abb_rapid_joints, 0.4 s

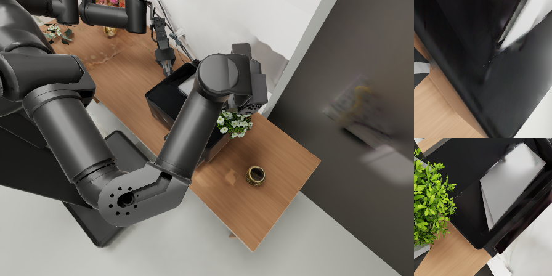R joints 32 -71 -46 -122 -5 62 85, 346 -476 309, 21 24 -95, 75 -66 0, 83. L joints -50 14 -67 -79 -5 19 -76, 385 -104 123, -32 -50 -80, -84 54 0, 0. Camera 12 -648 863, 33 27 -90, 69 -72 4
T_ROB_R: MoveAbsJ [32.0,-71.5,-45.5,-122.0,-4.9,61.5,84.9], vmax, fine, tool0;
T_ROB_R: g_MoveTo 82.6;
T_ROB_L: MoveAbsJ [-50.3,13.9,-66.9,-79.4,-4.7,18.8,-76.0], vmax, fine, tool0;
T_ROB_L: g_MoveTo 0.0;

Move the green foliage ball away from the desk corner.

T_ROB_R: g_MoveTo 72.6;
T_ROB_L: MoveAbsJ [-52.9,11.2,-69.1,-78.3,-1.8,19.7,-74.0], vmax, fine, tool0;
